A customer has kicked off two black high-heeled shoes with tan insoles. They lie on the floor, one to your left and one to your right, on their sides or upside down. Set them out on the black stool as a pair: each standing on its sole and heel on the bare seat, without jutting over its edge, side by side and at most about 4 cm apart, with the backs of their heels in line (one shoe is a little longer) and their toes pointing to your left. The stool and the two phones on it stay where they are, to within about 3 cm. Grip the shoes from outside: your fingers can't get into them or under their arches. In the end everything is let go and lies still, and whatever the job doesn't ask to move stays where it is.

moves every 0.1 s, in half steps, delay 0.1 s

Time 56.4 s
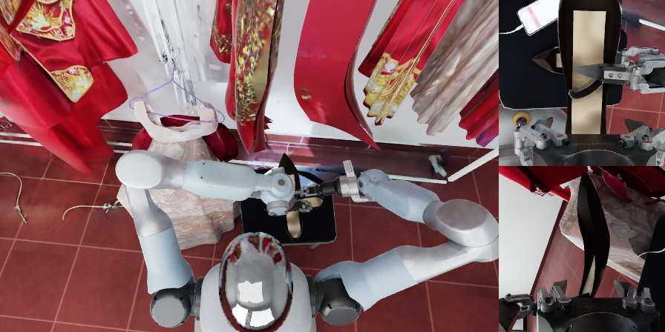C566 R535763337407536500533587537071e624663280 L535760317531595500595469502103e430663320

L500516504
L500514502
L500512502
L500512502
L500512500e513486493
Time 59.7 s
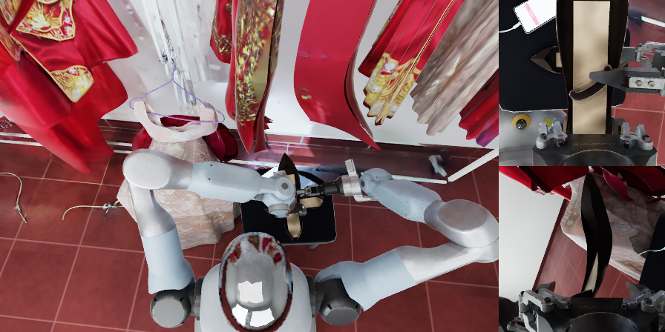C566 R540760336407536498532587537103e624662278 L535765317530595501595470501062e435659320

R624450508e509484445
R560478508e504494474
R516496504
hold
hold
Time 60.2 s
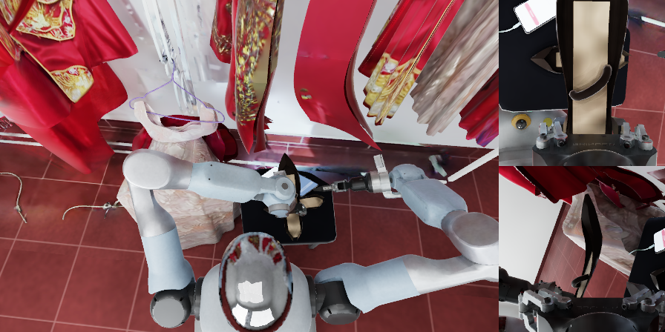C566 R558753337407536500533586537103e626659270 L535765317530595501595470501062e434660320

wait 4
L504504496496494498490e498504502
L518516484483480488490e491520511
L531530475468464479490e480540520
L532542479458450478490e471558525
L529550493456442480490e469568527
L517556508459438484490e468570523
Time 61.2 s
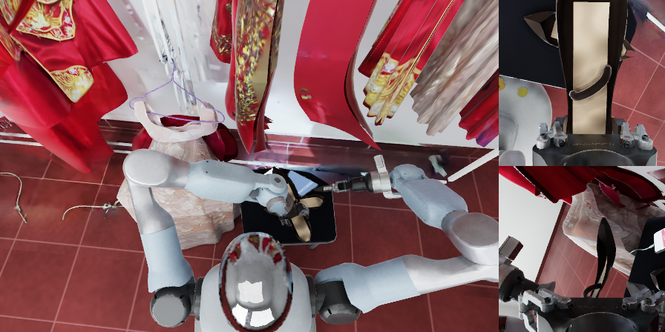C566 R558753337407536500533587537103e626659269 L543771312546588489584461538062e430668323

L500562518467440491490e468566517
L491558515474452498490e475554512
L489540507484472500490e485534507
L494518501494490499490e494512501
L498506500
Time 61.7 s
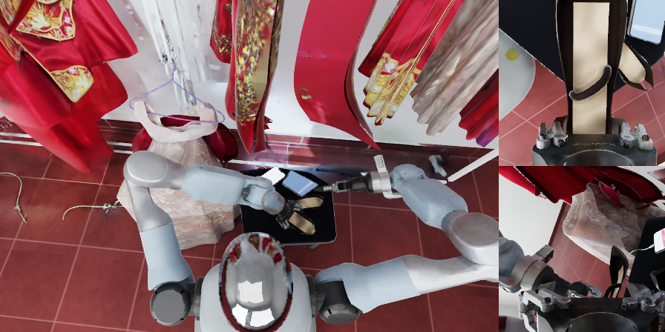C566 R558753337407536500533587537103e626659269 L543783313555583491558470576062e425681327

hold
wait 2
L506502501498498500490e504502502
L522508504494488497490e513514507
L541518510488476495490e523530514
L553530515484466494490e532546519
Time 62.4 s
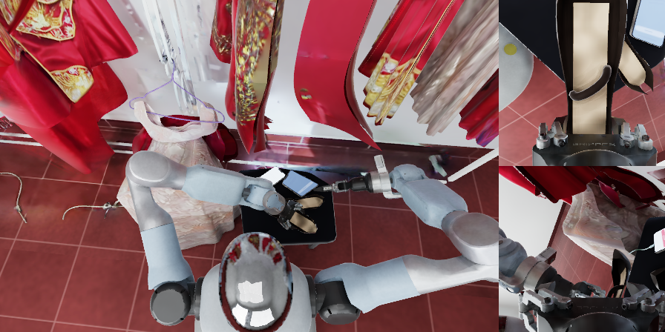C566 R558753337407536500533587537103e626659269 L546785314557582492552472581062e426684328

L556542519482460496490e540556522
L552554519482458500490e544564520
L541564516482456504490e546570519
L529570509483458508490e545570514
L518570502485464513490e543566510
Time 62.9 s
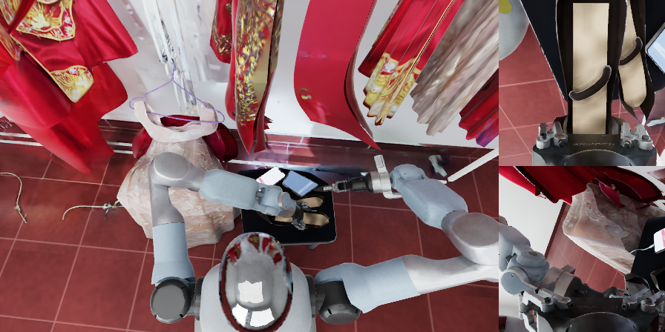C566 R558753337407536500533587537103e626659269 L559797317558581502516486598062e436698333

L511562493485472513490e538556506
L505548492489480511490e528544503
L502530496495488508490e518528502
L504510496e508512501
hold
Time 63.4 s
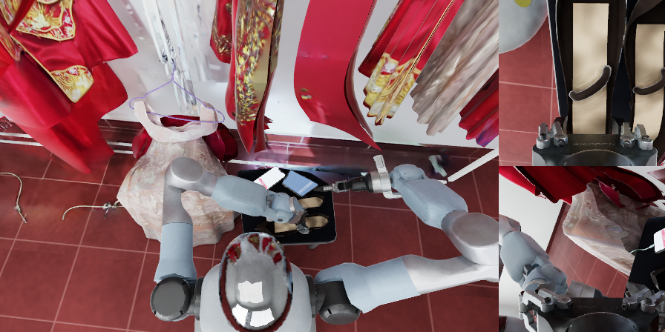C566 R558753337407536500533587537103e626659269 L561810316549587505497496600062e444709334

hold
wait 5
L500514500
L500526500
L498528500
L498522500e514490501
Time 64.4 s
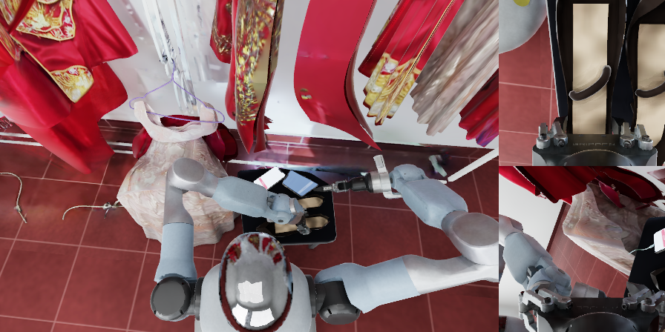C566 R558753337407536500533587537103e626659269 L561812316550587505497496600062e445711334

L498518500e514486501
L496516504
L498514504502500500490
L498510500
L498510498
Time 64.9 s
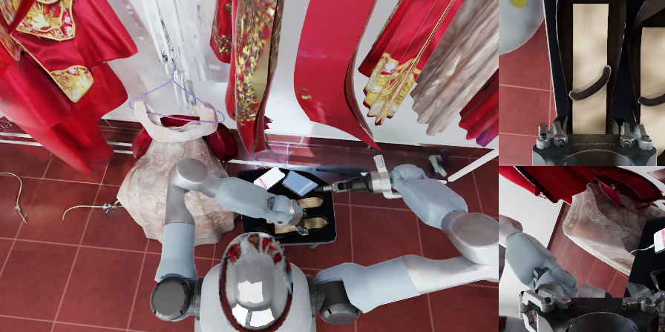C566 R558753337407536500533587537103e626659269 L561816316550587506497495600062e446710334

L498512500
L500512500
L500510500
L498506500502500500519
L498504500502498500519
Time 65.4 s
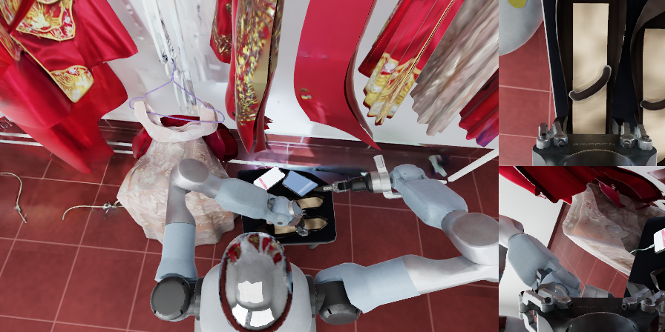C566 R558753337407536500533587537103e626659269 L561818316550587506497495600063e447711334

L498502496500500500516
L499502494498502500505
L498502496
hold
hold
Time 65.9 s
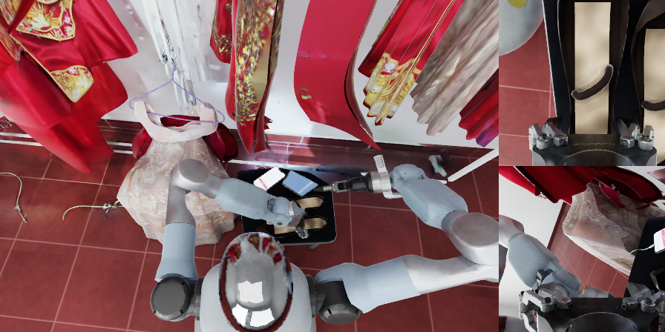C566 R558753337407536500533587537103e626659269 L561818316550587506497495600080e447711334

hold
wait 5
L490462501
L482426500
L482406502502500500523
L480408498502500500523
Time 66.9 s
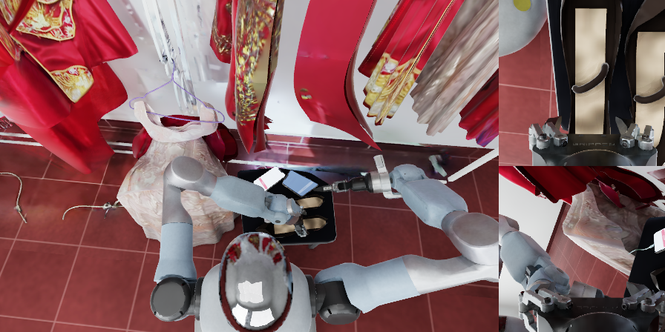C566 R558753337407536500533587537103e626659269 L558810316549587506496495600083e443705334

L482408498502500498516e477412490
L480408498e479400484
L478410502
L478410500
L490446499e490440483
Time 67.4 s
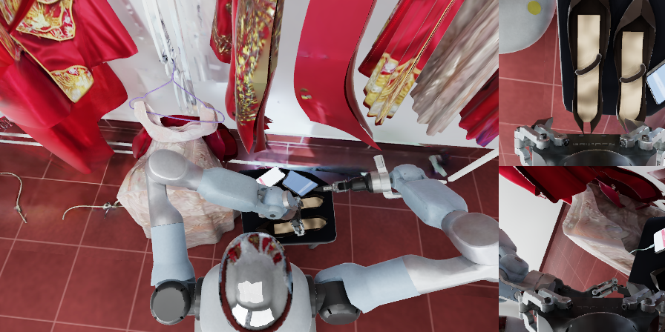C566 R558753337407536500533587537103e626659269 L552787315549587507496495600103e436687331

L500482500e505464490
hold
hold
hold
hold
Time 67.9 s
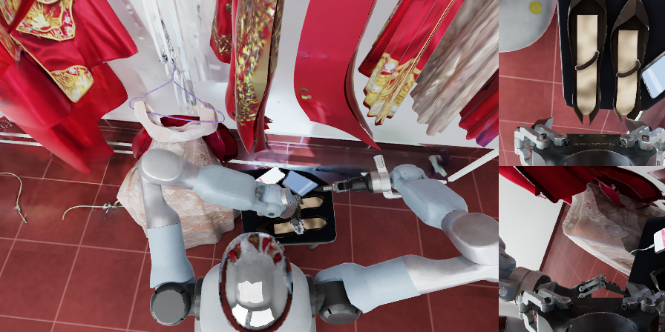C566 R558753337407536500533587537103e626659269 L552782316550587507496494600103e435680329

hold
hold
hold
hold
hold
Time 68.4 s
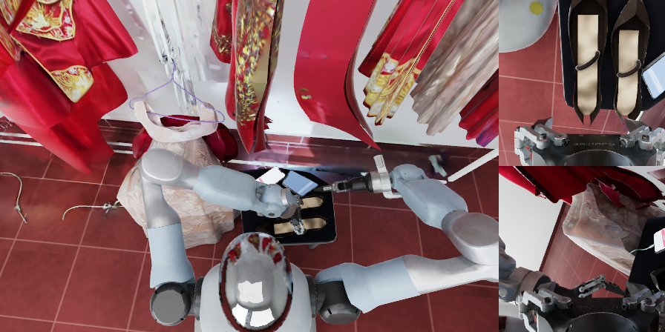C566 R558753337407536500533587537103e626659269 L552782315550587507496494600103e435680329

hold
hold
hold
hold
hold
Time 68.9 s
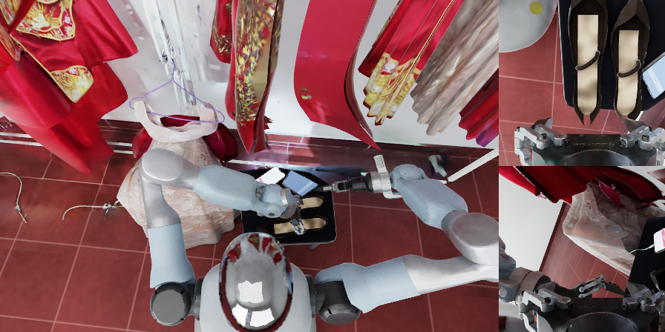C566 R558753337407536500533587537103e626659269 L552782315550587507496494600103e435680329

done
